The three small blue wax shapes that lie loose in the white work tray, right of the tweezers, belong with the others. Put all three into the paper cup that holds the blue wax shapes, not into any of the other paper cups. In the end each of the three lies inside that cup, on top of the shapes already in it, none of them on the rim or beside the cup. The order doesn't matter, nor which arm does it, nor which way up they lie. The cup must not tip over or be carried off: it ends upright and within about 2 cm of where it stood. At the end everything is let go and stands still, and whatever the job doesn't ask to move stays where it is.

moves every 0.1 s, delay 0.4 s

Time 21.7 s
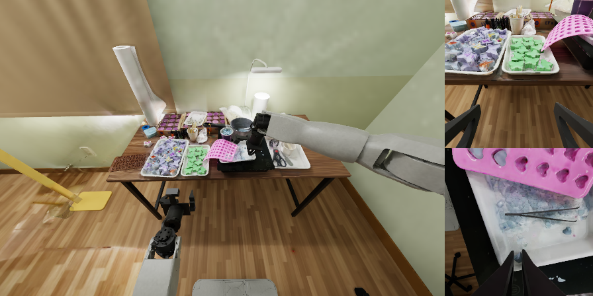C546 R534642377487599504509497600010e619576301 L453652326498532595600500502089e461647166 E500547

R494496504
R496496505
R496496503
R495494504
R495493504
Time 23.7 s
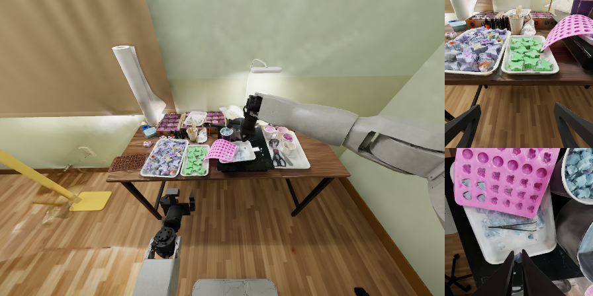C546 R524632389486599506510495599010e606570308 L453652326498532595600500502089e461647166 E500547

R476499522503500502491
R479499521503500502491
R483500513
R487505508
R491509506
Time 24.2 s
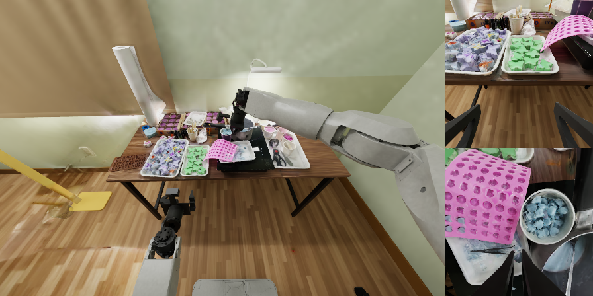C546 R511630401483598511510490599010e592570313 L453652326498532595600500502089e461647166 E500547

R493510505
R495510503500500501491
R495509503
R497508502
R497507501
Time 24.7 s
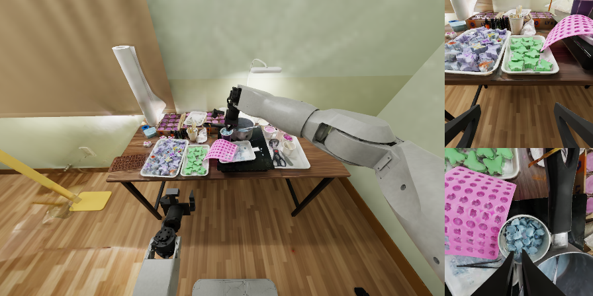C546 R505631407481597513509489599010e582571314 L453652326498532595600500502089e461647166 E500547

R497507500
R498508500
R499506500
R499503499
hold
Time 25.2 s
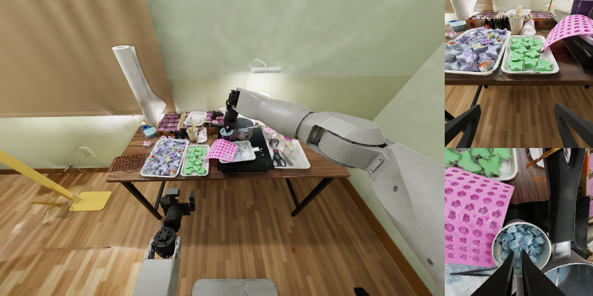C546 R504634408481597513509489599010e580572314 L453652326498532595600500502089e461647166 E500547

hold
hold
R500501500501500500514
R500501500500500500512
R500501500500500500509
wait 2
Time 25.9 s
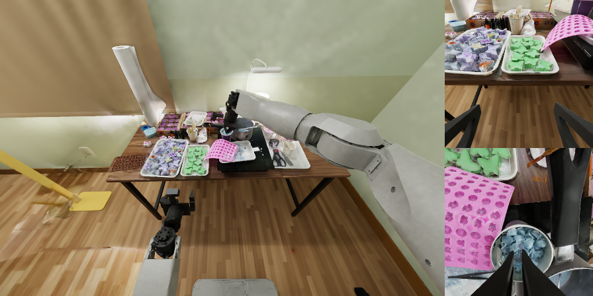C546 R504635408481597514509488599011e579573314 L453652326498532595600500502089e461647166 E500547

hold
R505490497
R509479495
R521478490500499498500
R533480489501498496500
R537485490501499496500
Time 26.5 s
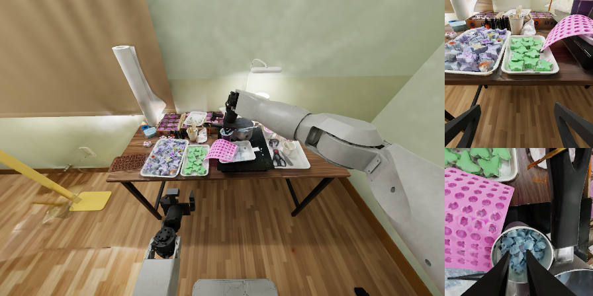C546 R503635406481597513508489599020e583572314 L453652326498532595600500502089e461647166 E500547

R538494487500499496500
R536499484500498496500
R534502483500498496500
R532509486500498496500
R531517486500498496500e526511489
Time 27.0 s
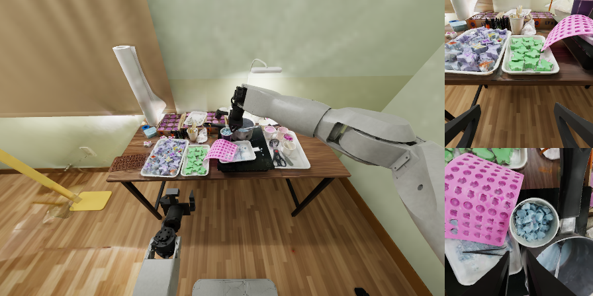C546 R514627401485598513504487599020e594568312 L453652326498532595600500502089e461647166 E500547

R526518488500498496500e521513489
R516526490
R510530494499499498500
R505527496
R503522497500499499500
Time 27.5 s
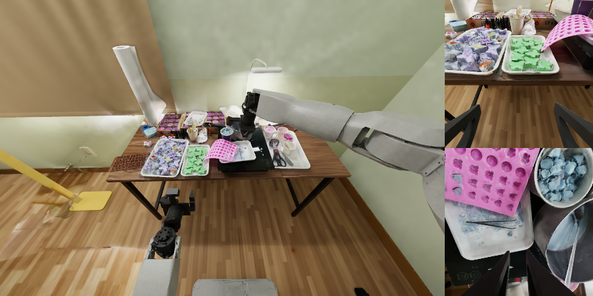C546 R528631394491599514499486599020e607569309 L453652326498532595600500502089e461647166 E500547

R502516498
R501512499
R500510500e497512498
R500509500e496512498
R499511498
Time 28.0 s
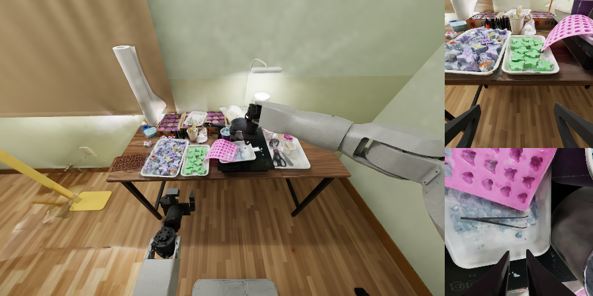C546 R531643392492599513498487599020e609575306 L453652326498532595600500502089e461647166 E500547

R499511498
R499510499
R499507499
R499504499
R499502499
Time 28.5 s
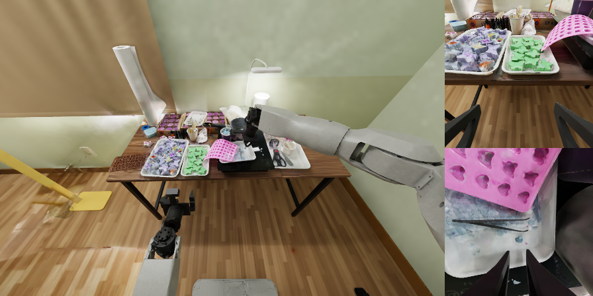C546 R532647392493599513498486599020e608579306 L453652326498532595600500502089e461647166 E500547

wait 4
R498503501
R497504503
R496506503
R497507503
R498507502
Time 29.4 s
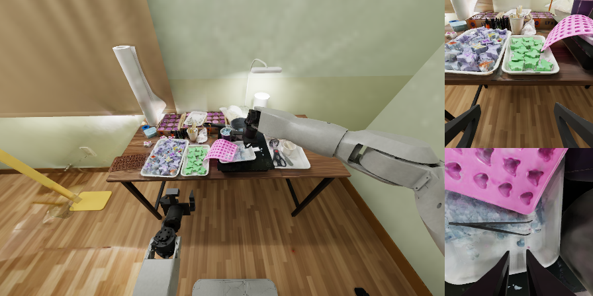C546 R531649392493599513498487599020e607580306 L453652326498532595600500502089e461647166 E500547

R499508501
R500507500
R500506499
R500506499
R500505500
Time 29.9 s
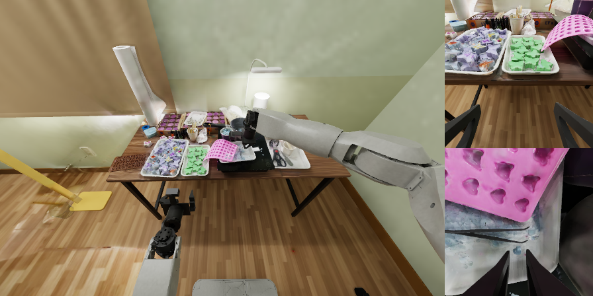C546 R530651394492599513498487599020e606581306 L453652326498532595600500502089e461647166 E500547

R500504500
R500500500
hold
hold
hold
